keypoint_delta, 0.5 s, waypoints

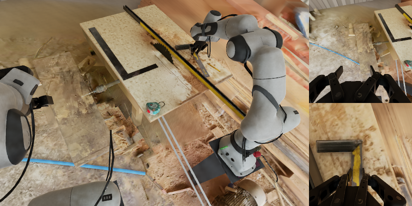R 425 965 1038, -3 100 8, 96 1 28, 36. L -344 595 308, -19 88 43, 92 1 38, 88. Camera 992, 11 85 51, 99 -12 0

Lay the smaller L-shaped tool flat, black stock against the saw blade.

R500499499535500509467499489 L500500500504501502496501498
